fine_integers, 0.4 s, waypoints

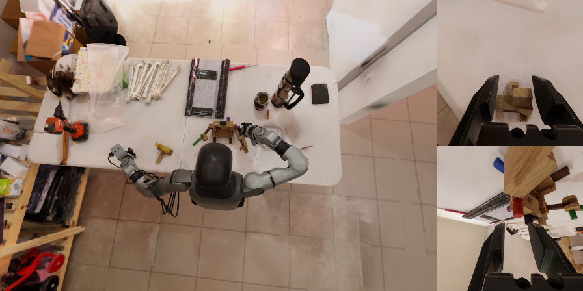R 293 -81 165, 43 49 -75, -75 66 0, 28. L 117 534 43, 49 54 -68, 73 -69 -2, 42. Camera -8 -13 1044, 21 3 -98, 12 -99 -1
29322,-8113,16534,-10212,22406,3794,2780,11669,53395,4311,-24085,-10255,-10322,4241

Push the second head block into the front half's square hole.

29324,-8117,16532,-10208,22411,3784,2811,11975,53128,4134,-24274,-10136,-10285,544
